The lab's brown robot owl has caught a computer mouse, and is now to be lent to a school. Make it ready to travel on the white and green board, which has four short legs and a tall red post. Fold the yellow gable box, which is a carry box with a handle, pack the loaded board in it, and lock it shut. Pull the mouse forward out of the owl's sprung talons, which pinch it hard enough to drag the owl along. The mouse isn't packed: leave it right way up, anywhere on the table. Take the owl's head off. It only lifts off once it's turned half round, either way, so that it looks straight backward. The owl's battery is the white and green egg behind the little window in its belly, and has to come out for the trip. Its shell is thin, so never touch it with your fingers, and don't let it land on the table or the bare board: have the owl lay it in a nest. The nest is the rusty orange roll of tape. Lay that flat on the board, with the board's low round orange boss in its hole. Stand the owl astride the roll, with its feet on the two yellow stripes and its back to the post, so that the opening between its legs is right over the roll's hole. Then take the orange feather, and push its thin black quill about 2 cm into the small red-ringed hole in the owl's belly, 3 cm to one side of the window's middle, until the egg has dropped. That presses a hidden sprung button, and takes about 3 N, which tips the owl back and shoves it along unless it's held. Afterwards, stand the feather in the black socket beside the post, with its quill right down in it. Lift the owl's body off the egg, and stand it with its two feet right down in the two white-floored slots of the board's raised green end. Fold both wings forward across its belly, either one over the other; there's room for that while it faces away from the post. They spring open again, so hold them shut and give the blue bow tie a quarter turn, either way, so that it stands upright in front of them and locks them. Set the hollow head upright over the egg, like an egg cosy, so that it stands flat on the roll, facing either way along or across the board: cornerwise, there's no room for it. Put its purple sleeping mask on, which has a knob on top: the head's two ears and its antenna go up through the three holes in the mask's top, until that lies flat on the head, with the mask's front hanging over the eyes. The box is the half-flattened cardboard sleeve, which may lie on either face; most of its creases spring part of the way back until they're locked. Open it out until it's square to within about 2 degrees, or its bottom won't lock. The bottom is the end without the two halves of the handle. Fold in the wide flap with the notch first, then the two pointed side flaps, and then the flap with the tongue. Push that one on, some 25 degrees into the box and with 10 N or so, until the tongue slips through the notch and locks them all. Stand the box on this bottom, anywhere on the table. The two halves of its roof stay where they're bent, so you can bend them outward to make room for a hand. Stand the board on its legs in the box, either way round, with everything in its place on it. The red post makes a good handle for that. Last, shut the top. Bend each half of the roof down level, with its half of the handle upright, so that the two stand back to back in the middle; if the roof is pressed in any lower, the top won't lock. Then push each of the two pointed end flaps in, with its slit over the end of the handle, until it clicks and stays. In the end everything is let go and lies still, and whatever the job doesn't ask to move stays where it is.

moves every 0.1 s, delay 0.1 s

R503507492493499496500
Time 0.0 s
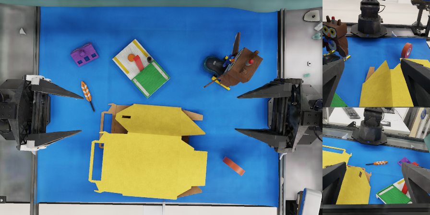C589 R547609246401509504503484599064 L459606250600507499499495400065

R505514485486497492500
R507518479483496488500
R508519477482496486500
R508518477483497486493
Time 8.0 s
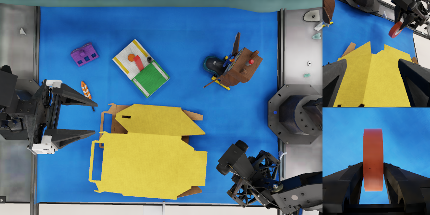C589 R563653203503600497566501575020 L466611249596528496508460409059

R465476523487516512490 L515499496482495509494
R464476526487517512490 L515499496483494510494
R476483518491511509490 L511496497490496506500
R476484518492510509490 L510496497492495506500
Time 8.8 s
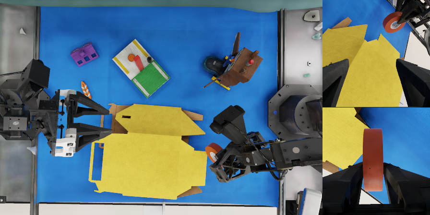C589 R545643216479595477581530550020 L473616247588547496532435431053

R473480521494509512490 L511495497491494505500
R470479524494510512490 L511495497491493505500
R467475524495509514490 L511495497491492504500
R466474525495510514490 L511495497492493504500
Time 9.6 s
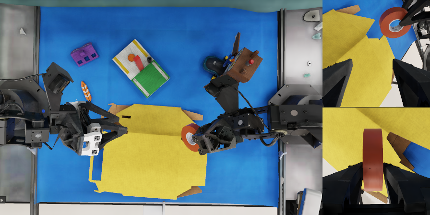C589 R527633231451583474579555528020 L479619245579561500555428458046

R462473529499508515490 L511494498493490503500
R463473528499508514490 L511494498492489503500
R474478519499506510490 L513495497492487503500
R486483511500503507490 L515495496490485503500
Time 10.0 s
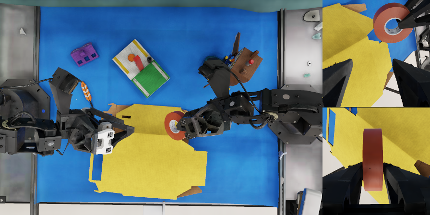C589 R516628240438576477573565520020 L482621244575566504565428475045

R493487505501501505490 L516496496491483503500
R495488504501500504490 L516496497491482503500
R495489504501500503490 L516495497492482502500
R496489504501500503490 L516495498492481501500
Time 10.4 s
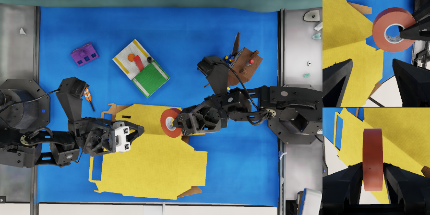C589 R515627241437574478572567519020 L486623242569572511572431501045

R496489504501500503490 L514497500495487500500
R496489504501500503490 L513497501498493499500
R495489504501500503490 L511497503500497498500
R496489504501501503490 L509496503500498497500
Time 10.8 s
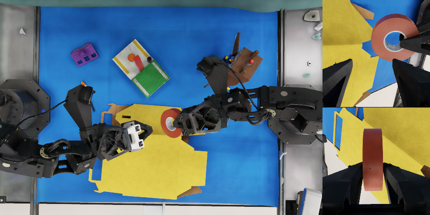C589 R515627241437574478572567519020 L490626240565575516573433516045

R495488504501501504490 L508495504500498497500
R496488504501500504490 L508494505500498497500
R496489504501500503490 L509494505500498497500
R496489504501500503490 L509493506500498497500
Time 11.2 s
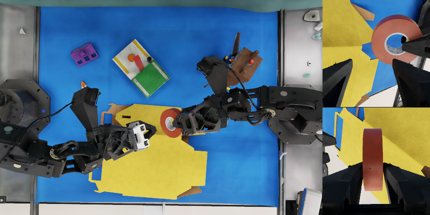C589 R514627241437574478572567519020 L492628240564575517573434518045

R496489505501501503490 L506492506500498497500
R496488505501501503490 L504489505500499497500
R496489505501501503490 L503488504
R496488504501501504490 L502488505
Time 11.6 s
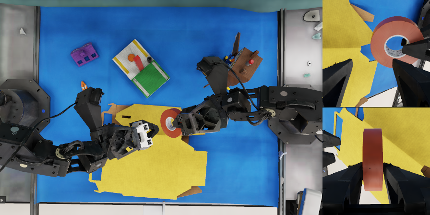C589 R515627241437574478572567519020 L493629240564575517572433519045

R495488504501501504490 L502488505
R496488504501501504490 L502488505
R496489504501500503490 L502488504
R497489503501500503490 L502488505
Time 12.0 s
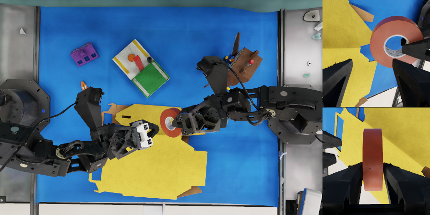C589 R514627241436574478572567519020 L493629240564575517572433519045

R497489503 L501490504
R496489503501500503490 L501491503
R496489504501500503490 L501491503
R496489504501500503490 L500490503
R496489504501500503490 L501490502
R496489503501500503490 L500491503
R496489504501501503490 L501491503
R496489504501500503490 L500491503
R496489504501500503490 L501491503
R496489503501500503490 L500491503
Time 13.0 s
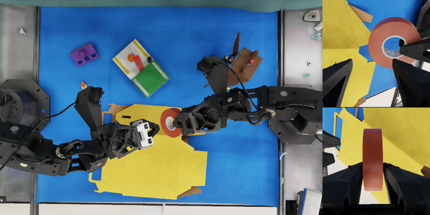C589 R515627241437574478572567519020 L494629241565574518572433519045

R496488504501501504490 L501491502
R496488504501500504490 L501491503
R495488504501501504490 L500491503
R496489503501500503490 L501490502
R496489504501501503490 L501491502
R497489503501500503490 L500491503
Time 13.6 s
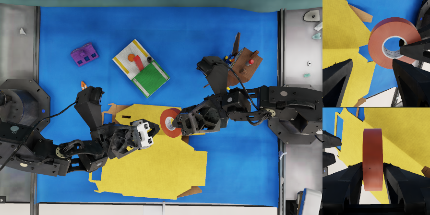C589 R514627241437574478572567519020 L494629241565574518572433519045

R496489504501500503490 L507500503500500496492
R496489503501500503490 L512507504500500495492
R496489503501500503490 L510508504500500496495
R496489504501500503490 L508511505501501497500
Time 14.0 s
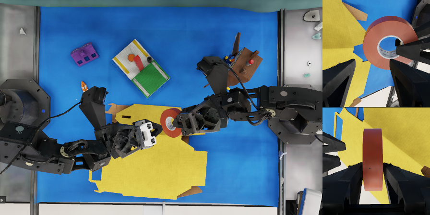C589 R515627241437574478572567519020 L497630241567572517569431520038

R496489503501500503490 L509510505
R496489503501500503490 L507509505
R496489504501500504490 L506508506
R496489504501500504490 L505506506
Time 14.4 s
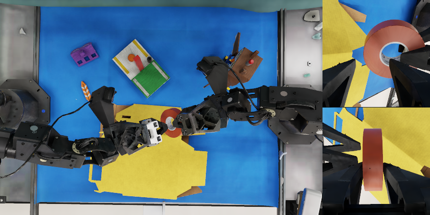C589 R515627241437574478572567519020 L500634241569571516568429519038

R496489504501501503490 L506504505
R497489504501501503490 L503500505
R496489504501501503490 L504499504
R496489504501500503490 L505498503
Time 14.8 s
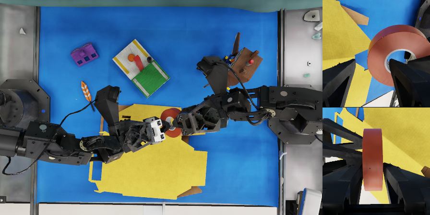C589 R514627241437574478572567519020 L501637242568571516569430518038

R496489504501500503490 L507500504
R495487503500501504490 L507500505
R494486504501501505490 L505498505
R493484504501501506490 L504496505
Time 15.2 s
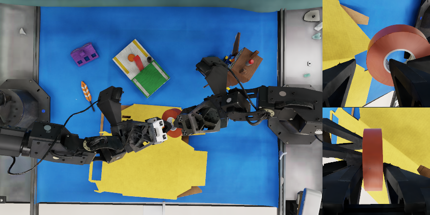C589 R515628241439576478573565520020 L503639241568571516569430518038

R493483505500502506490 L503495506
R493483505500502506490 L503496506
R493484504500502506490 L503495506
R493484504500502506490 L503495506
R493483504500502506490 L503495506
R493483504500502506490 L503495506
R493483505500502506490 L503495506
R493484504500502506490 L503495505
R493483504500502506490 L503495505
R492483505501501506490 L503495505
R493483504501501506490 L502495506
R493483504500502506490 L502495505
R492482504500502506490 L503494506
R492483505500502506490 L503494505
R492482504500502506490 L502495506
R492483505501502506490 L502495506
R493483505500502506490 L503493508500499497500
R492482505500502506490 L505491511500498496500
R493483504500501505490 L504491510500498497500
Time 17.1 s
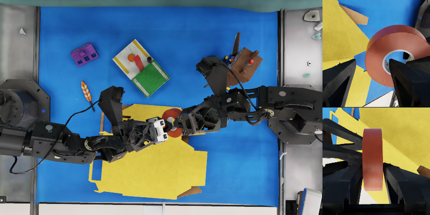C589 R515628241438575478573566519020 L503639242569570516568429518037

R495485504501501504490 L502492506
R496486504501501504490 L500494500
R496487504501501504490 L499496498501501500500
R495486504501500504490 L498497497
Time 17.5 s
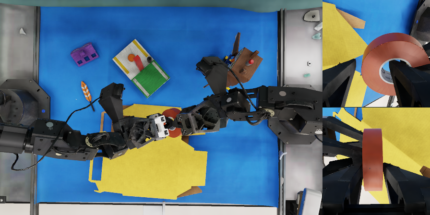C589 R515628241437575478573566519020 L504639244569570517567429520037

R496486503501500504490 L499495498
R496487503501500504490 L500494498
R496487504501501504490 L500495499
R496487504501500504490 L500494499
R496487504501500504490 L499495499
R496487503501500504490 L500494499
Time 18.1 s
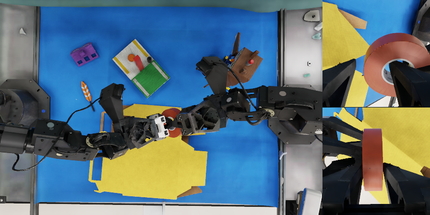C589 R514627241437574478572567519020 L504639244569571517568429519037

R497487504501501504490 L499495499
R496487505501501504490 L499494499
R497487504501500504490 L500494499
R497487504501500504490 L500493499
R497488504501501503490 L500493499
R497488504501501503490 L500494499
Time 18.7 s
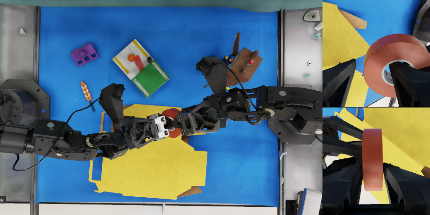C589 R514627241437574478572567519020 L504639243569571517568429519037

R497488504501500503490 L499494499
R497487503501500504490 L500494499
R496487503501500504490 L500495499
R496487504501500504490 L500491498
R496487504501500504490 L499488497500501498500
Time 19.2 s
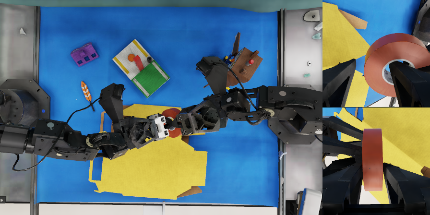C589 R514627241437574478572567519020 L504639244569571517568429519037

R497487504501501504490 L500488497500501497500
R497487504501501504490 L500489498500501497500
R497488504501501503490 L500493499
R497488504501500503490 L500496500500500499500
